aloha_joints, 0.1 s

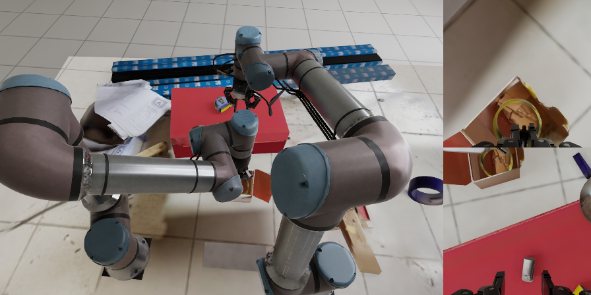R joints 106 -77 88 -101 -91 28, 525 -37 237, 1 -1 -100, 20 98 -1, 41. L joints 22 -89 119 -120 -90 -22, 293 -39 124, 0 0 -100, 71 70 0, 11. Camera -153 -9 939, 57 4 -82, 9 -100 2
[0.392, -1.555, 2.083, -2.087, -1.571, -0.377, 0.13, 1.844, -1.338, 1.535, -1.765, -1.580, 0.490, 0.47]

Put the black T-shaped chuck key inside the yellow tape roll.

[0.379, -1.489, 2.007, -2.077, -1.571, -0.327, 0.00, 1.831, -1.290, 1.439, -1.719, -1.560, 0.593, 0.46]
